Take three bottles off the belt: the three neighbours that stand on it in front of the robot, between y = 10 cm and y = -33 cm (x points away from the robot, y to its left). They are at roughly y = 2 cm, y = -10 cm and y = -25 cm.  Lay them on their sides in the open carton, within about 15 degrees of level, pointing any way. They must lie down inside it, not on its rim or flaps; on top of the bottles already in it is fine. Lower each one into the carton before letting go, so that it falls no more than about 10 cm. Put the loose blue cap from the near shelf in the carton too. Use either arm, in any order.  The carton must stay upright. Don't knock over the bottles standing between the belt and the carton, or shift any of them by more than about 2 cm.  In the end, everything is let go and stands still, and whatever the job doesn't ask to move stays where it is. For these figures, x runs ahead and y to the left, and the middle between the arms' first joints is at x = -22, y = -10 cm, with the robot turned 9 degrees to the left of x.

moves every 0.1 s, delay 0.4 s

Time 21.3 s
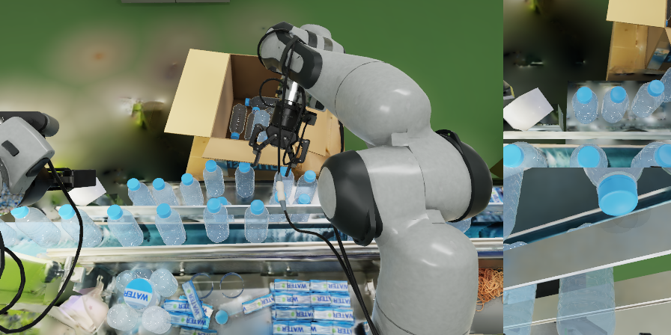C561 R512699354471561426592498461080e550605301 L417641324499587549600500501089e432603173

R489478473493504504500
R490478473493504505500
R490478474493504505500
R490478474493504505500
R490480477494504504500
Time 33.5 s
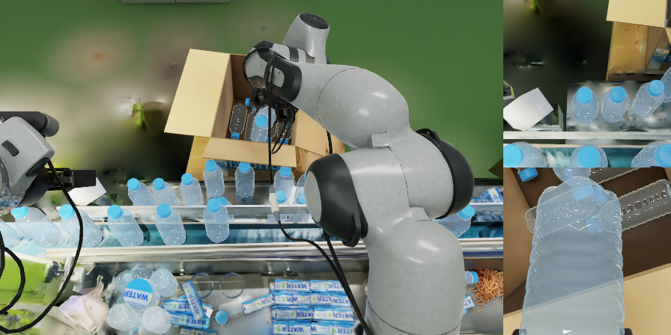C561 R510719413474597500583522449059e545609303 L417641324499587549600500501089e432603173

R505532539513497492490
R505534539513497492490
R505534541514498492490
R505536545516499492490
R503531539513498492490
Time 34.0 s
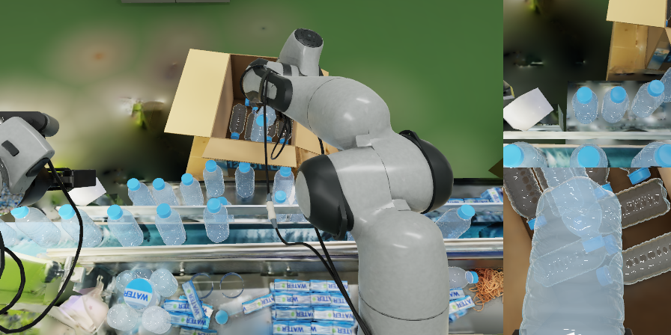C561 R512730424478597513582526449059e543617307 L417641324499587549600500501089e432603173

R503533538513498492490
R502534540513499492490
R502537544515499492490
R501531537513499492490
R500534536513498492490
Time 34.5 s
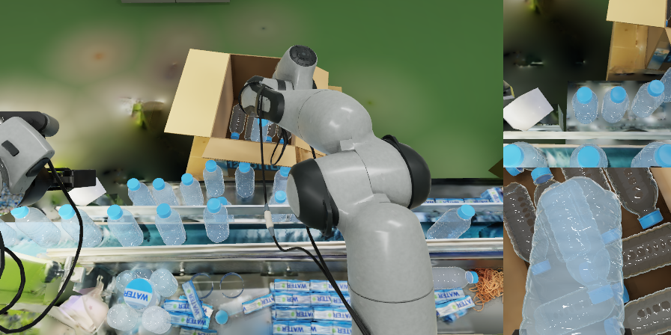C561 R513741434482595524582528450059e541628312 L417641324499587549600500501089e432603173

R500537536513498492490
R500535535513498492490
R499536532512498492490
R498534527510497493490
R496529523509496493490
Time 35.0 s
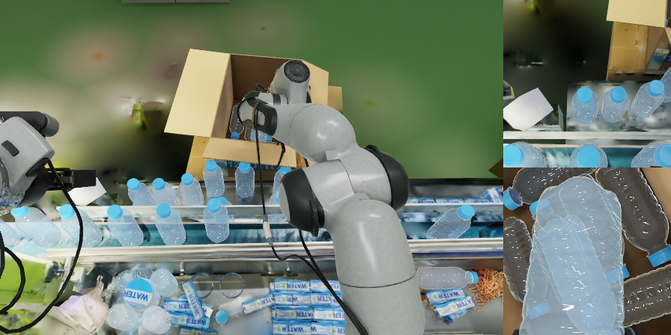C561 R515753443486593534580531449059e539642315 L417641324499587549600500501089e432603173

R496521520509495494490
R496516517508495494490
R496513514507495494490
R496511512506495494490
R497511510506495494490
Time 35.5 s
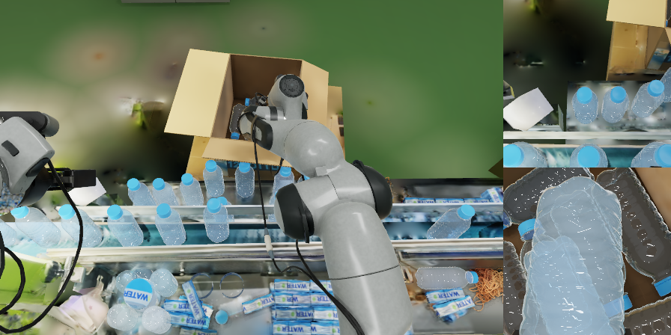C561 R516766449489591539580532449059e538658317 L417641324499587549600500501089e432603173

R497511508505495494490
R498509507505495494490
R498508507504495494490
R498507507504495494490
R499505507504495494522
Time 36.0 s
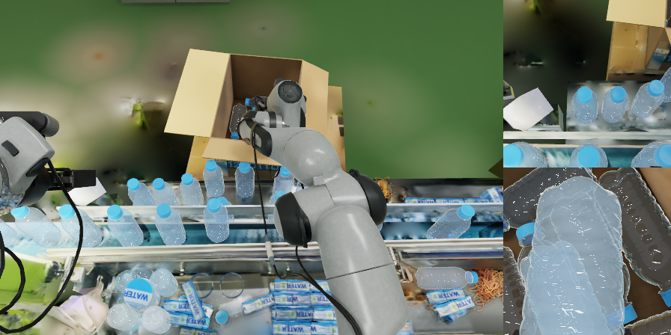C561 R515770450488591541580533449059e539665316 L417641324499587549600500501089e432603173

R499503506504495494522
R499502506504495494522
R499501505504495494517
R500505502503495494500
R500508500502496495500
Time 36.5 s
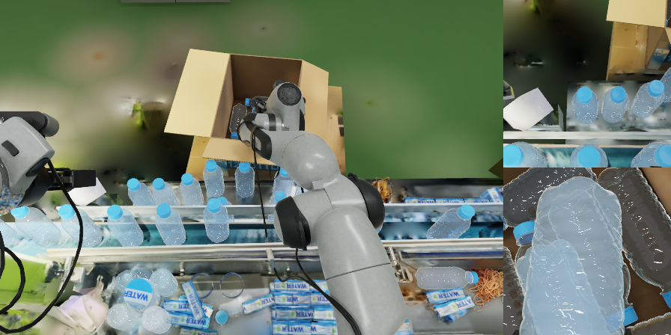C561 R515770451488590542580534450070e539667316 L417641324499587549600500501089e432603173

R500509499502497495500
R499509499502497495500
R498508499502498496500
R497505501502498498500
R498502501
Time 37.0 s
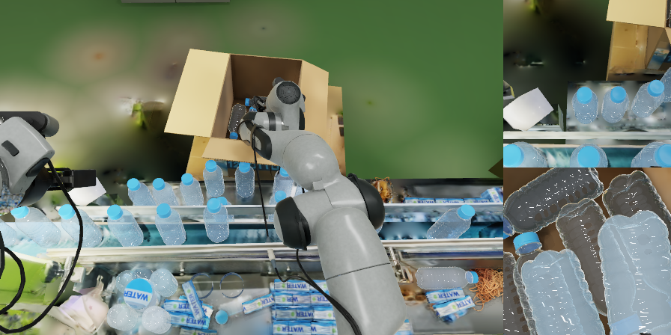C561 R516770452490590542582532452080e539668316 L417641324499587549600500501089e432603173

hold
R502498502
R502498501
hold
hold
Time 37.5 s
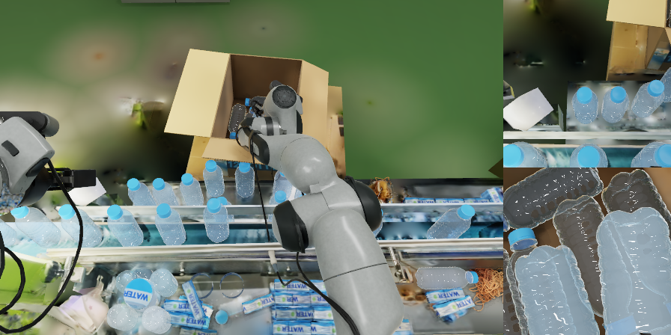C561 R515772451491589544583530454080e538670315 L417641324499587549600500501089e432603173

hold
hold
hold
hold
R499500498
R498500498
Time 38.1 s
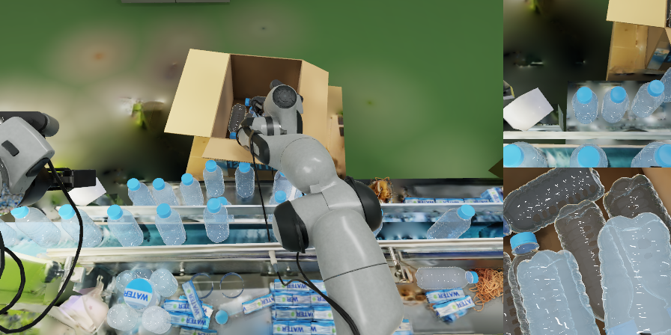C561 R515771452492589544583531454080e538670315 L417641324499587549600500501089e432603173

R498500498
R498486499
R499473499
R497455490496499501500
R495441479493498501500
R491436461487496502500
R488436444481495503500
R487441430477494504500
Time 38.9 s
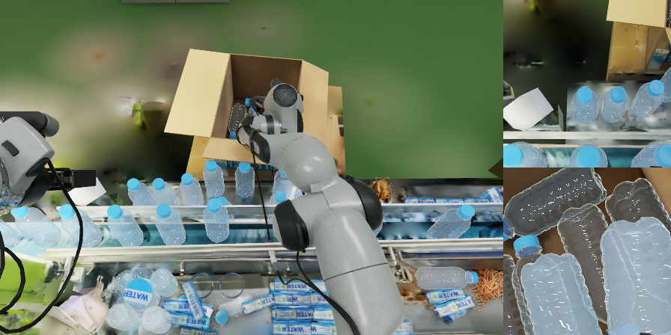C561 R515765453491589545583531454080e538662315 L417641324499587549600500501089e432603173

R492459441482495504500
R492464438482495504500
R491467435480495505500
R488465429477495506500
R485458427476495507500
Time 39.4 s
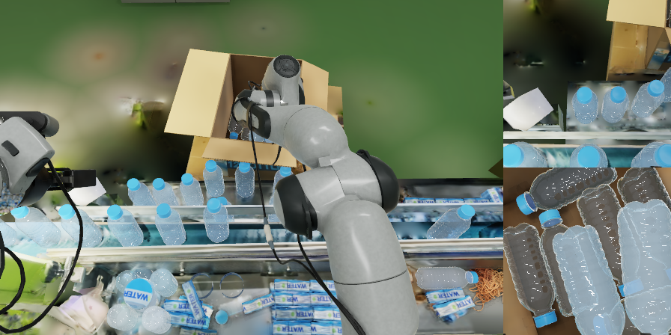C561 R510745442486595529585526454080e538641315 L417641324499587549600500501089e432603173

R484454426476496508500
R483453426476496509500
R482455426476496509500
R481457426476497509500
R481458427476497509500
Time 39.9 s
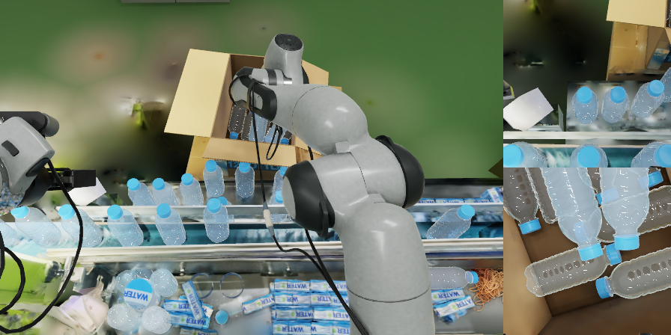C561 R505733421482598502587517454080e540624310 L417641324499587549600500501089e432603173

R482463434478498509500
R483467441480500508500
R484470446482501507500
R488479461487502506500
R487479461487502506500
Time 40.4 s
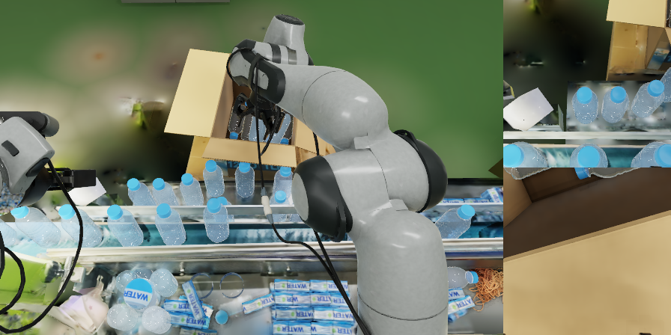C561 R499718397475593472589510455080e542614306 L417641324499587549600500501089e432603173

R486477458486503506500
R485474451484503506500
R488478462488503505500
R487477461487503505500
R486475457485503505500
